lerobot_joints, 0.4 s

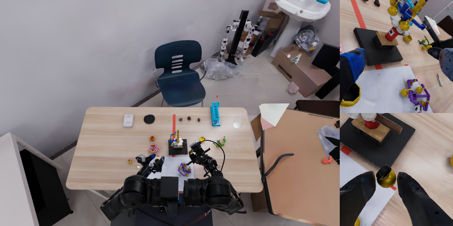R joints -4 28 -22 93 19 12 -28, 302 -98 98, 62 40 -67, 57 -82 4, 19. L joints 15 -37 32 80 -56 -28 -24, 255 97 135, 80 -59 -12, -40 -67 63, 79. Camera -139 9 1249, 53 2 -85, 1 -100 -2
{"right_j1.pos": -3.6, "right_j2.pos": 28.0, "right_j3.pos": -22.5, "right_j4.pos": 92.9, "right_j5.pos": 18.6, "right_j6.pos": 12.4, "right_j7.pos": -27.9, "right_grip.pos": 21, "left_j1.pos": 14.7, "left_j2.pos": -37.0, "left_j3.pos": 32.0, "left_j4.pos": 80.4, "left_j5.pos": -56.4, "left_j6.pos": -27.6, "left_j7.pos": -24.0, "left_grip.pos": 88}

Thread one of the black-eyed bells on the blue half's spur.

{"right_j1.pos": 9.1, "right_j2.pos": 27.1, "right_j3.pos": -27.8, "right_j4.pos": 87.2, "right_j5.pos": 20.1, "right_j6.pos": 24.0, "right_j7.pos": -31.5, "right_grip.pos": 0, "left_j1.pos": 13.6, "left_j2.pos": -37.9, "left_j3.pos": 34.6, "left_j4.pos": 80.2, "left_j5.pos": -57.0, "left_j6.pos": -26.8, "left_j7.pos": -25.8, "left_grip.pos": 88}
